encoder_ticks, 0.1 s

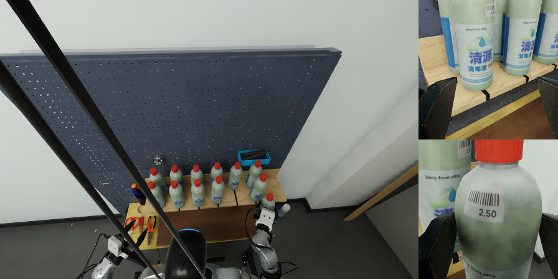R joints -6 -58 -57 -42 97 61 -54, 266 -322 418, 92 -39 -7, -39 -92 10, 58. L joints 43 35 89 -45 -88 35 -43, 156 226 416, 90 -44 0, -44 -90 1, 62. Camera -41 -61 1145, 70 2 -72, 4 -100 1
1979,1393,1403,1565,3156,2743,1429,58,2534,2446,3062,1531,1045,2443,1556,62

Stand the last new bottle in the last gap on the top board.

1969,1297,1248,1665,3260,2807,1586,18,2534,2446,3062,1531,1045,2443,1556,62
